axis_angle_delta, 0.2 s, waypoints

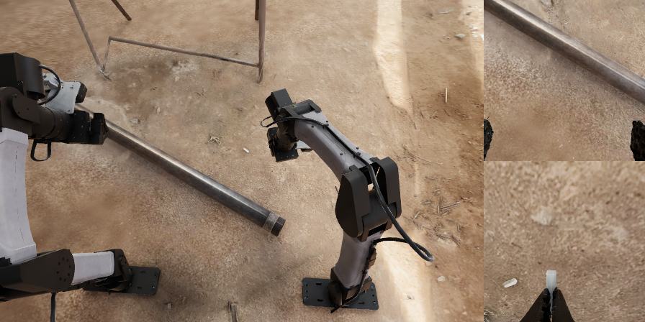R 377 -119 104, 20 7 -98, -94 -28 -21, 5. L 275 350 312, 50 3 -87, 4 -100 -1, 94. Camera -83 -30 822, 51 2 -86, 6 -100 1

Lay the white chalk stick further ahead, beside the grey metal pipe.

right position: 9.5 -4.2 -1.2; rotation: -0.37 -0.85 0.37 3.8; gripper: 0.0
